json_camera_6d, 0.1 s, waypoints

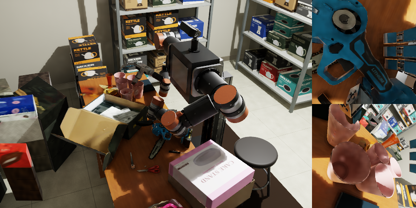R -191 -195 2288, -50 81 31, 36 53 -77, 141, tips -101 -34 149, -164 -200 127, -135 -219 125, -105 -237 123. L 136 193 1956, -24 91 35, 23 -29 93, 51, tips -100 62 138, -107 128 140, -77 139 137, -49 152 132. Camera 1305, 0 -83 -56
{"right": {"position": [-0.191, -0.195, 2.288], "rotation": [0.785, 0.271, 0.557, 0.364, 0.525, -0.769], "gripper": 0.141, "thumb": [-0.101, -0.034, 0.149], "index": [-0.164, -0.200, 0.127], "middle": [-0.135, -0.219, 0.125], "ring": [-0.105, -0.237, 0.123]}, "left": {"position": [0.136, 0.193, 1.956], "rotation": [-0.942, -0.305, 0.138, 0.231, -0.292, 0.928], "gripper": 0.051, "thumb": [-0.100, 0.062, 0.138], "index": [-0.107, 0.128, 0.140], "middle": [-0.077, 0.139, 0.137], "ring": [-0.049, 0.152, 0.132]}}

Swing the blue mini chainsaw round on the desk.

{"right": {"position": [-0.191, -0.195, 2.288], "rotation": [0.785, 0.271, 0.557, 0.364, 0.525, -0.769], "gripper": 0.142, "thumb": [-0.102, -0.034, 0.149], "index": [-0.164, -0.200, 0.127], "middle": [-0.135, -0.219, 0.125], "ring": [-0.105, -0.237, 0.123]}, "left": {"position": [0.137, 0.194, 1.957], "rotation": [-0.941, -0.310, 0.135, 0.228, -0.290, 0.930], "gripper": 0.053, "thumb": [-0.100, 0.062, 0.138], "index": [-0.105, 0.125, 0.139], "middle": [-0.076, 0.138, 0.136], "ring": [-0.048, 0.151, 0.132]}}
